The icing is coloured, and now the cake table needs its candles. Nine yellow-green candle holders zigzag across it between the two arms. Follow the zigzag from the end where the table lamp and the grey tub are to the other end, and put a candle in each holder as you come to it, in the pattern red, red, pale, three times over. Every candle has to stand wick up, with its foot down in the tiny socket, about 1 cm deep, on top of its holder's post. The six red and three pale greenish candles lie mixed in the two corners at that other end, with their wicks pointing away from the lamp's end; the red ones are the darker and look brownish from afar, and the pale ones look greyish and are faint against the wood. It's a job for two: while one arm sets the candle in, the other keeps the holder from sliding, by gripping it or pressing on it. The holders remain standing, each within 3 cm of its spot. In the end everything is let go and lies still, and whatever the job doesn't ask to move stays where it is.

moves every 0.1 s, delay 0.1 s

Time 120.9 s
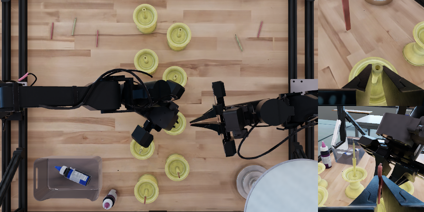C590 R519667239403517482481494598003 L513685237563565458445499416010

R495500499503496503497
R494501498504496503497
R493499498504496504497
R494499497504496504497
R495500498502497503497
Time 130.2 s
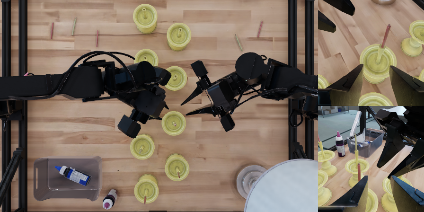C590 R515668249414528457454498589025 L504676246563566461450496413028

R500495506502496498500 L492492510499497501500
R499496505502496497500 L491492510499498502500
R499496505502496497500 L491493510499498502500
R500496506502496497500 L492493509499498501500
R498498505502496498500 L492492509499497501500
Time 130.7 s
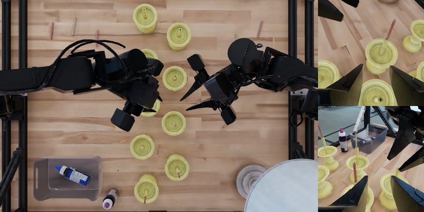C590 R515666252419533452448498586025 L500672251564567462454494411028

R496500504502497498500 L491494510499497502500
R495500504502498499500 L491494510499497502500
R496500503501497499500 L491493511499497502500
R496501503501497498500 L491493510499497502500
R496500504502497498500 L491493510499497501500
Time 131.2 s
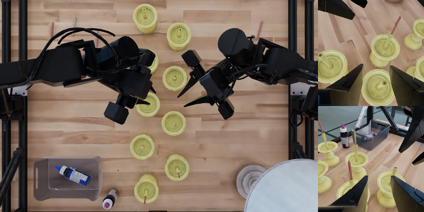C590 R513666254422537449444497583025 L495669256564569465459491409028

R497500503 L494495507
R495501502501499499500 L494498508499497502500
R494503502500498499500 L492501510499496503500
R493504502501498499500 L490501511499495503500
R493504502501498499500 L490501512499494503500
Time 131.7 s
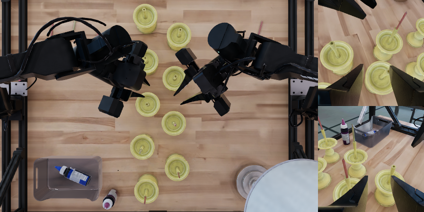C590 R511667255425540447441498581025 L491667261563570467465489407028

R492504502501498499500 L490501512499495503500
R494503502 L492501509499496502500
R495502501501498499500 L493504508498496502500
R495502501 L492507508498495503500
R494503502501498499500 L491508510498494503500
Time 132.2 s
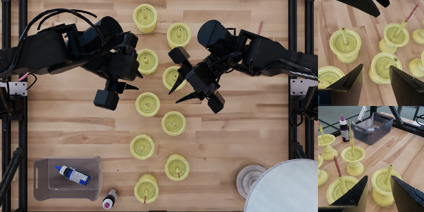C590 R508669256428543445439498579025 L487668266563572471473486405028

R494504501501498499500 L491507510499494503500
R494503502501498498500 L491507510499494503500
R495503502 L493506509499494503500
R494502502501499499500 L493507509498494504500
R494502501501498499500 L492507509498494504500
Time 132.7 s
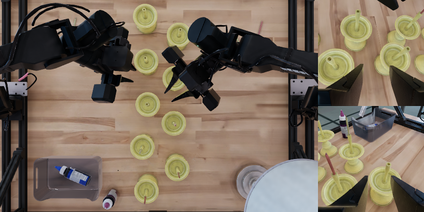C590 R505671257431545444436498577025 L483672271562575476484482403028

R494502501502498499500 L491507510498494503500
R495503501502498499500 L491508510498494503500
R495503501501498499500 L491508510498493504500
R496502502 L494506507499495503500
R496502502501498499500 L493506507499495503500
